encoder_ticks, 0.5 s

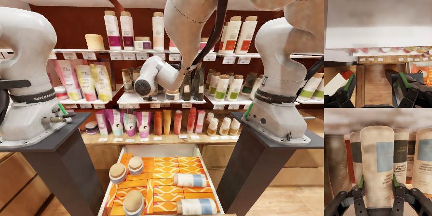R joints 127 60 -54 -117 -58 136 -32, 359 32 656, 98 -9 -15, 10 100 0, 57. L joints 27 -86 32 -157 15 97 39, 137 683 956, 49 -1 -87, 1 -100 2, 91. Camera -427 -3 851, 89 -3 -46, -2 -100 1
3498,2730,1434,712,1393,3594,1685,57,2351,1066,2416,262,2221,3152,2487,91

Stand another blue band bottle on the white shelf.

3496,2735,1443,715,1402,3587,1686,78,2351,1066,2416,262,2221,3152,2487,91
